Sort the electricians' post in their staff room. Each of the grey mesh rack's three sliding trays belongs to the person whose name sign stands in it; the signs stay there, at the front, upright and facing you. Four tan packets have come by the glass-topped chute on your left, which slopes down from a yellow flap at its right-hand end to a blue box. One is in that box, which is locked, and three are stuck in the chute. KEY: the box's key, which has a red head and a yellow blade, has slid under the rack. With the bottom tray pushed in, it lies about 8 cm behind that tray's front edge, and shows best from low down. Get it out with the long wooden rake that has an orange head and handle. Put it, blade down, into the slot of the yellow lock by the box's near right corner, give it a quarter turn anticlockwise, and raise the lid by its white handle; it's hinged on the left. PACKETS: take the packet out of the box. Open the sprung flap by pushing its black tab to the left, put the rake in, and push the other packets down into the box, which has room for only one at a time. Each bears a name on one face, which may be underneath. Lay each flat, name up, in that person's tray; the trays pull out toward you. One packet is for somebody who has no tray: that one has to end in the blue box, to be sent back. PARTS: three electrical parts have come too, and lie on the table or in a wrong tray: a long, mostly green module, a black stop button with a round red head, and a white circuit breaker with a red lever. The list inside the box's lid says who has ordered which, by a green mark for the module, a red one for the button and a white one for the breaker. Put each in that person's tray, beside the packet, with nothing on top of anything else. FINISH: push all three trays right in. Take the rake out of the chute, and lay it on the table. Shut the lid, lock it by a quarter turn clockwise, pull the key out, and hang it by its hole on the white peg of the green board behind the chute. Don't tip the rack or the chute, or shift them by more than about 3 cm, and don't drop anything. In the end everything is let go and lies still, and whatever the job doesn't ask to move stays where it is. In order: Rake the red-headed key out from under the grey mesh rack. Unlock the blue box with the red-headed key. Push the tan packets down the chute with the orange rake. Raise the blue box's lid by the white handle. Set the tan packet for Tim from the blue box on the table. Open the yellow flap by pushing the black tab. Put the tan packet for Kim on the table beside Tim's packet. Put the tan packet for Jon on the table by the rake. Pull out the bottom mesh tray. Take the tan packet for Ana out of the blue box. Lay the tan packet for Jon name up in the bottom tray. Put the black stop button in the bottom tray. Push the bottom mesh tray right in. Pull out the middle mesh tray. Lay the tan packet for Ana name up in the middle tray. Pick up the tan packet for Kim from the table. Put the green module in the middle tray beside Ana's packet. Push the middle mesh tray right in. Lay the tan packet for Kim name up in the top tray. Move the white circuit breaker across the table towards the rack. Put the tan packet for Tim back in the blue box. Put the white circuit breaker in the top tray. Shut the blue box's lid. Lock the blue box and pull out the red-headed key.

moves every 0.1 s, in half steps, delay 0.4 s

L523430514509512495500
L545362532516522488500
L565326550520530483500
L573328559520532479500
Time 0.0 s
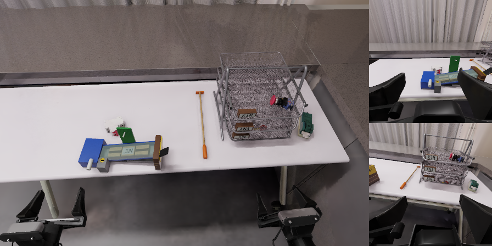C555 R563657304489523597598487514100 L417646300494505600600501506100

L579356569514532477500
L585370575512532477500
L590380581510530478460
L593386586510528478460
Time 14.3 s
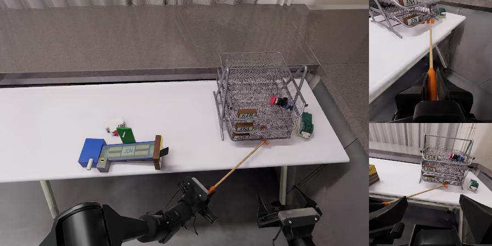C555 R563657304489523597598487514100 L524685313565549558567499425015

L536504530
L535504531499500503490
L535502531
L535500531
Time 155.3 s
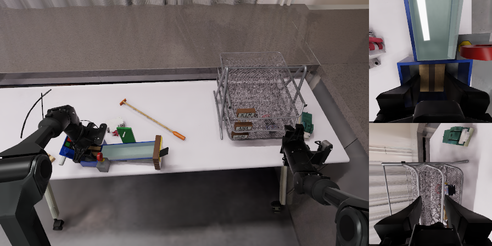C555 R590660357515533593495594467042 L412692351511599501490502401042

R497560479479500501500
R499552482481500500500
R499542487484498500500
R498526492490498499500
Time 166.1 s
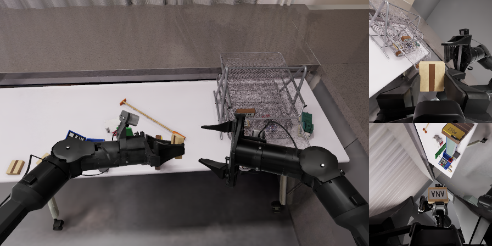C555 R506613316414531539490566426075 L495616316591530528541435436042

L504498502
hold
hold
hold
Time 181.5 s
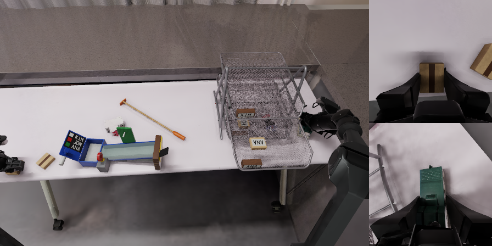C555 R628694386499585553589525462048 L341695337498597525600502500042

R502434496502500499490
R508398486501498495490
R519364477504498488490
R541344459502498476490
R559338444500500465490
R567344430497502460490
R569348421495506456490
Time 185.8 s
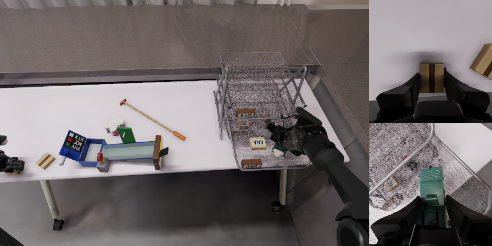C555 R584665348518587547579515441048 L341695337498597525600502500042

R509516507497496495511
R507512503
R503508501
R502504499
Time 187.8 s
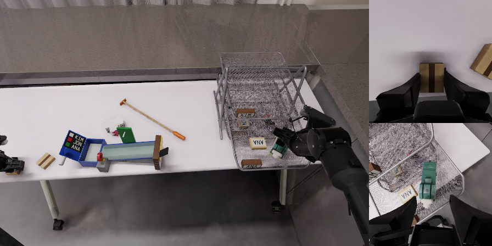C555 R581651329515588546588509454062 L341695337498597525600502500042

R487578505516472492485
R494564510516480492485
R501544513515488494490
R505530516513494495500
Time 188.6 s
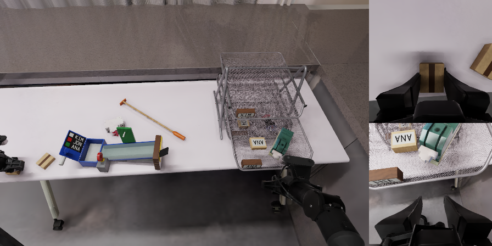C555 R576672317505581558600499492040 L341695337498597525600502500042

R496516500495504508500
R495516499495504508500
R497514499496504505500
R499508498
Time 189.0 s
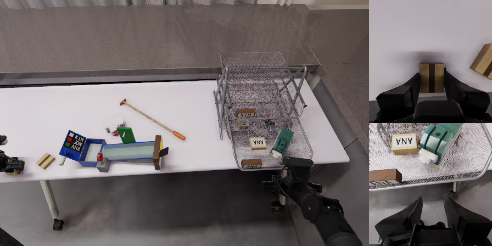C555 R576672318506579561600498493040 L341695337498597525600502500042

R500504500
hold
hold
hold
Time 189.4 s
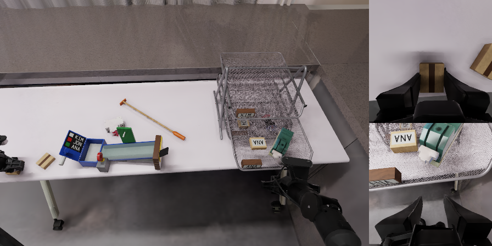C555 R576674318505580559600500491040 L341695337498597525600502500042

hold
R501494521502498499500
R500490542504498500500
R501484556506498499500
R499480561509498499500
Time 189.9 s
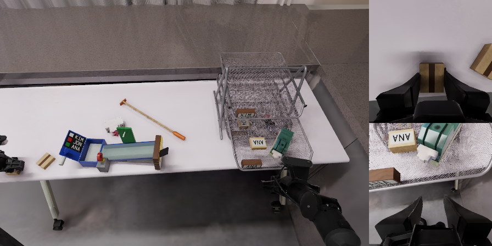C555 R576674318505581559600501491040 L341695337498597525600502500042

R498478575507498500500
R498474594509496499500
R498470610511496498500
R497468616513498499500
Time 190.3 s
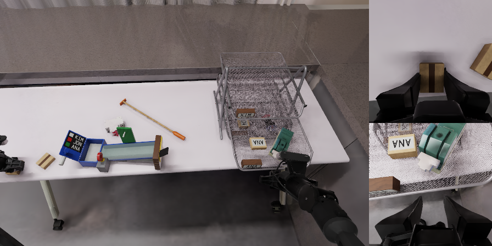C555 R576675324504581558600500492040 L341695337498597525600502500042

R496468614513498499500
R497468611512498500500
R496472603509498499500
R496476591509498499500
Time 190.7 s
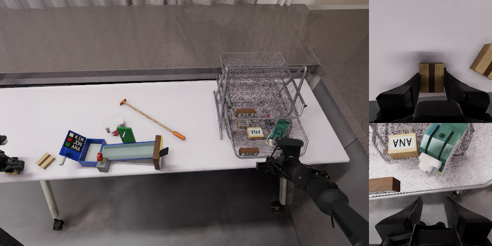C555 R575675338503582558600500494040 L341695337498597525600502500042

R496478568506498499500
R497480550
R498478536504498500500
R497476530
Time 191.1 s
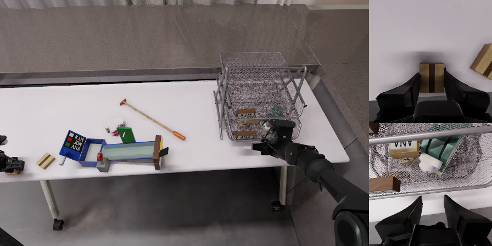C555 R574676354502581559600501495040 L341695337498597525600502500042

R497470518506498499500
R497468511507500500500
R500464507507500500500
R500464507507500500500
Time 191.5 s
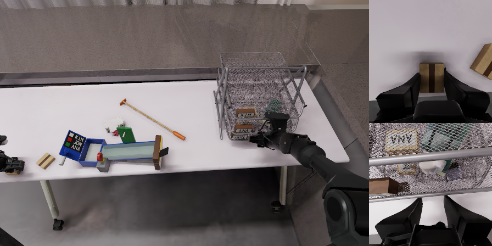C555 R574679360502582557600500496040 L341695337498597525600502500042

R500464507509500499500
R500464507509500499500
R500464507509500499500
R500466507509500499500
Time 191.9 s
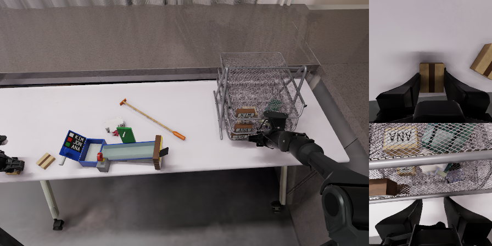C555 R574679360502583556600500496040 L341695337498597525600502500042

R500468507509498499500
R500474507506500499500
R500484504
R499494503
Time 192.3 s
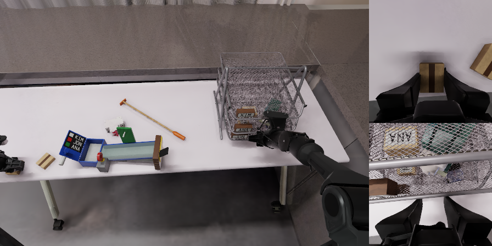C555 R574678360502583556600501496040 L341695337498597525600502500042

hold
hold
R500504484 L505468501
R500510465498500501500 L508438502
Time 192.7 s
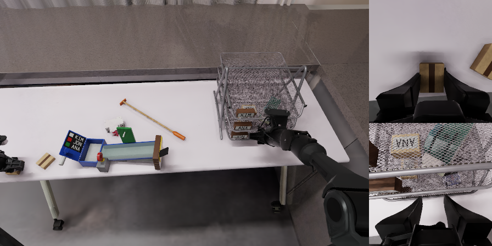C555 R574675361502581558600500496040 L341695337498597525600502500042

R501508460 L543416530507502496500
R503512459 L575408563515502494500
R504514472 L607410585520504490500
R505516481 L624416591522506487500
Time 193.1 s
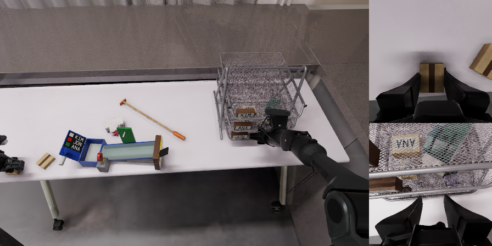C555 R574674360502580560600500496040 L342693337499597524600501500042

R490506468495512515500 L633420582522506482500
R477494453494526529500 L636422572521506481500
R443472455493544558500 L640422563520506479500
R414458465489554579500 L643422557519506477500
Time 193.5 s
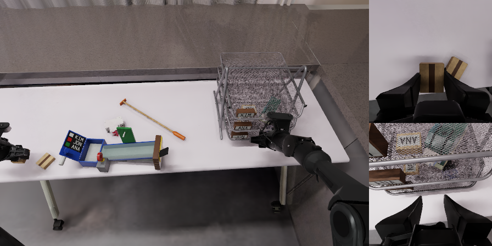C555 R573673357502580560600501496040 L356679347504595531600497496042

R388448464481556593535 L647422547518506475500
R378442463478552599535 L648420542517506474500
R369436452472546601522 L651420531516508472500
R365434445466538599500 L653420525516508472500
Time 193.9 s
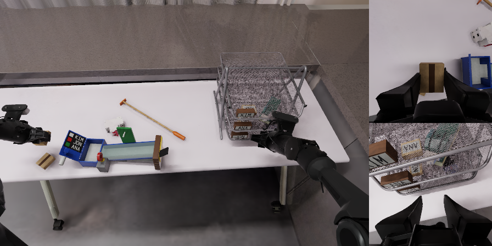C555 R567666352495579562594524477040 L378667357515591540599487491042

R365428438460530596500 L654422513515510470500
R367424433458524593500 L656424507514512468500
R372420425453516589500 L658428496510512466500
R376418418451510585500 L659432489509512464500
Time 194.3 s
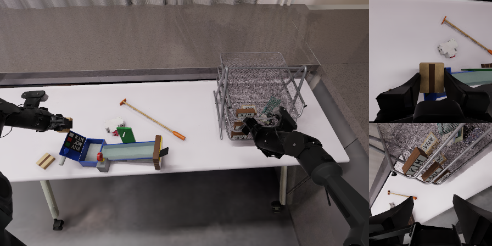C555 R546652347470574560559564450075 L402655361528585545596476484042

R384414411449502582500 L659436477508514463500
R388412406447498578500 L659440470508514463500
R401418408449492570500 L657442462507514461500
R412424408449488563500 L657444458506514459500
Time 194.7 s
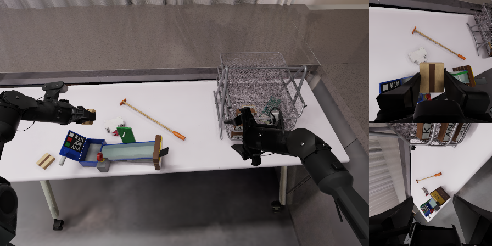C555 R527635338445564554517572433075 L426645360544577546590464475042

R427436417454484551500 L650444450505512457500
R438444423457482544500 L648444444502512457500
R455470448467484531500 L642444434499512456500
R469492467475488520500 L637442425498512454500
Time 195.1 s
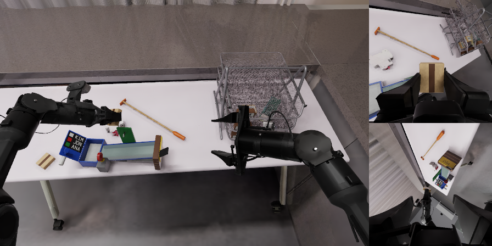C555 R513619325425549544491558419075 L451637352561567543580450466042

R477506481482490513500 L627442420494510455500
R480508486483490510500 L618442416492510456500
R479510489485490509500 L600446422492510458500
R479512489485490509500 L586450425490510460500
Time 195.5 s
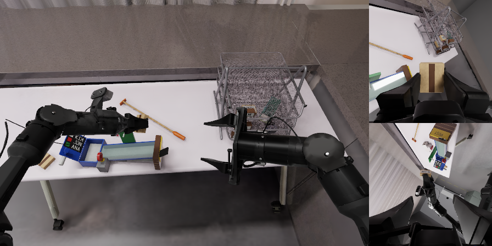C555 R507611317416542536486547413075 L474629339576554537565436459042

R479512489485490509500 L569452440490508464500
R483512491485490506500 L558452449492506467500
R489514497489492504500 L539464472494504478500
R495510499494496501500 L525476492495502484500
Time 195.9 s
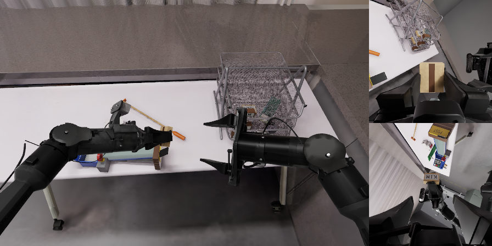C555 R507611316416541535485546412075 L490622324587539531549424458042

R497506499 L515488505495502491500
L513492506495502491500
L513492506495502491500
L513492506495502491500
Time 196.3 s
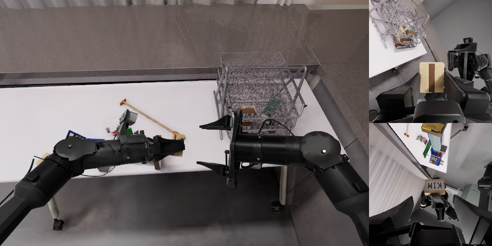C555 R505612315413540529488540409075 L495617317591531528541419457042

L513494506496502493500
L509496504
L505496501
L504496500
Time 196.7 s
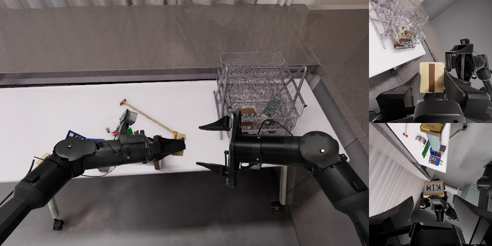C555 R505612315413540529488540409075 L496616317591529529539418458042

hold
hold
hold
hold
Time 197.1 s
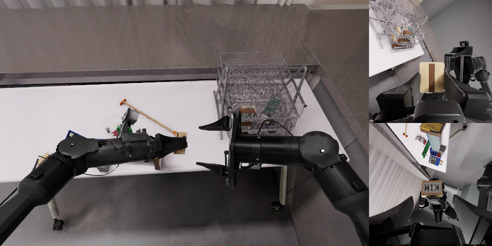C555 R505612315413540529488540409075 L497616318592528528537417459042

R482506509500500500494
R464514514500500500494
R454520520500502500494
R453520523
R461516521
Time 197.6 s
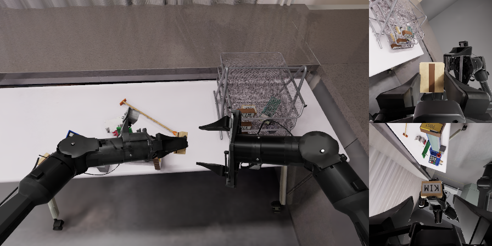C555 R504612315413540529488540409073 L497616318592528527537417459042

R468512517
R482502509
R490496503
R498492501
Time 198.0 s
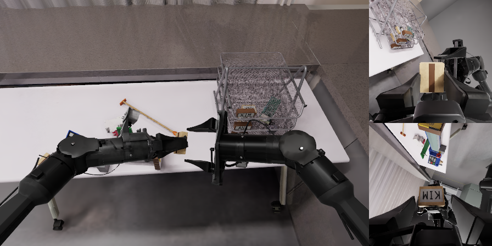C555 R496617318413541529488539409068 L497616318592528527537417459042

R500490500
R502490499
R502490499
R502490499504500500494
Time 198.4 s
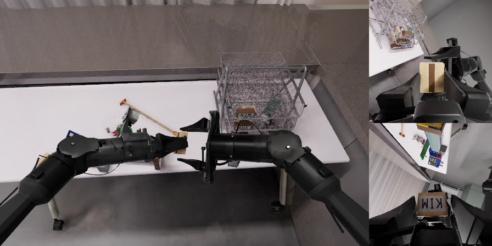C555 R494619319413541529487538408068 L497616318592528527537417459042

R502492499504500500494
R502492499504500500488
R502494499503498501488
R502494499503498501488
R501496497502498499488
R500496496500498500488
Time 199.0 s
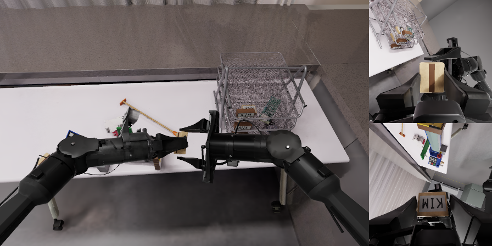C555 R494618319413541529487539409058 L497616318592528527537417459042

R500496496500498500494
R500498496500498500494
R500498496500498500494
R500498496500498500504
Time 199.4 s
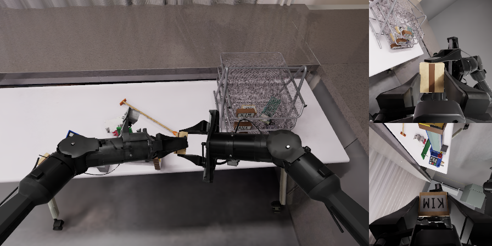C555 R494618319413540530487540409051 L497615318592527527537417459042

R500498496
hold
L498502501498500501518
L498502501498500501518
L498502501498500501512
R501504506
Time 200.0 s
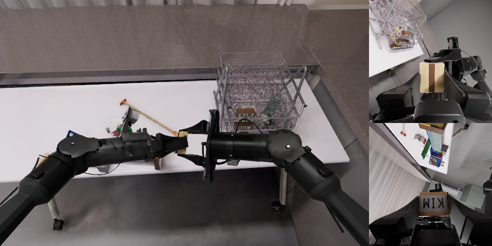C555 R494618319414540530487540409051 L497615318592527527537417459042

R501506506
R501504506
R501504506
R501504506
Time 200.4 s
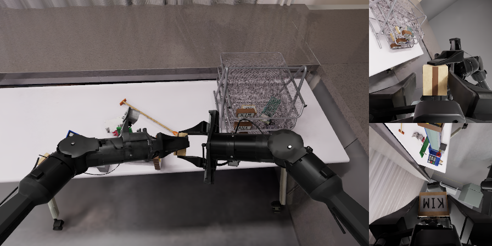C555 R493617318413540528489540409051 L497616318592528527537417459059

R500504504
R499504503
R499504503
R500504500
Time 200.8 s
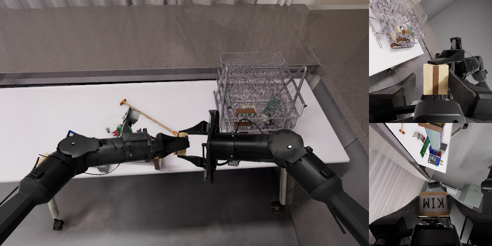C555 R494617318413540528489540409051 L497616318592528527537417459059

R500504500
R500504500
hold
hold
